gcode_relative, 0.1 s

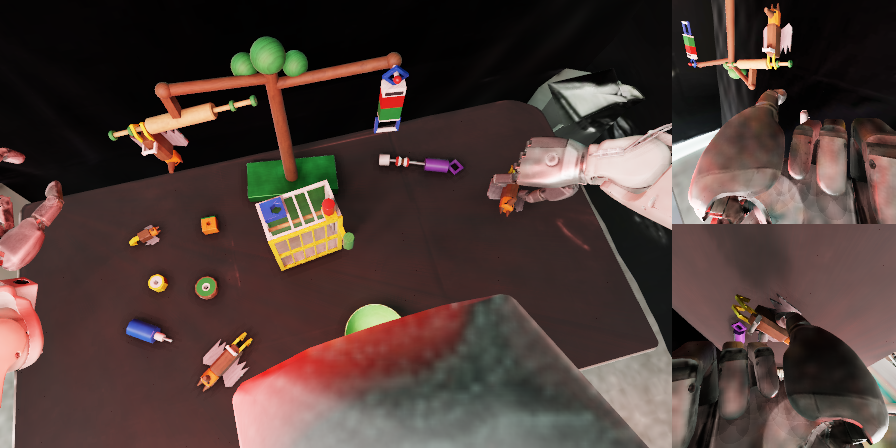R 446 -399 71, 19 1 -98, -75 -65 -15, 23, tips -43 -81 196, -39 -110 196, -23 -78 100, -3 -80 92, 15 -86 82. L 543 345 322, 74 -55 -38, 66 54 51, 42, tips -46 77 196, -45 127 197, -19 78 98, 0 79 93, 19 85 82. Camera 190 34 806, 35 -10 -93, -27 -96 0

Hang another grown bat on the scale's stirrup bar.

T1 G91 G1 X3.2 Y13.8 Z6.3 A7.3 B2.6 C-8.3 S0.0
T2 G91 G1 X0.0 Y0.0 Z0.0 A0.0 B0.0 C0.0 S43.6
